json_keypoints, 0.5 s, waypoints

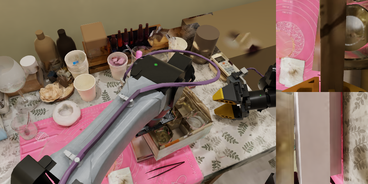R 303 -273 91, 34 89 -32, 0 -34 -94, 92. L 272 -15 163, 23 10 -97, 16 -99 -7, 4. Camera 14 77 693, 55 -17 -82, -30 -95 0
{"right": {"points": [262.4, -378.9, 129.1, 302.9, -253.6, 143.4, 302.6, -291.6, 38.0]}, "left": {"points": [243.7, -27.3, 278.6, 273.7, -26.5, 161.8, 270.0, -3.0, 163.4]}}

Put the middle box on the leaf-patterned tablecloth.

{"right": {"points": [289.1, -305.3, 121.8, 330.7, -180.3, 135.6, 330.0, -219.0, 29.9]}, "left": {"points": [268.8, 136.3, 292.5, 304.1, 129.8, 177.5, 302.8, 149.7, 177.7]}}
